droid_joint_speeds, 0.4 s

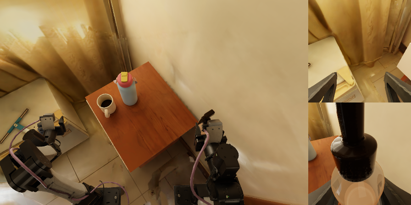R joints 1 33 41 -30 -1 -5, 255 -222 284, 93 4 -37, 7 -99 8, 48. L joints 45 119 40 49 33 25, 376 481 36, 90 14 -41, 10 -99 -12, 64. Camera 78 -18 927, 39 -2 -92, -3 -100 2

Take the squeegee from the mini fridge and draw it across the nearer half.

[-0.09, -0.02, 0.10, -0.22, 0.00, 0.08, 0.95, 0.10, 0.49, 0.66, -0.43, -0.71, -0.51, 0.35]
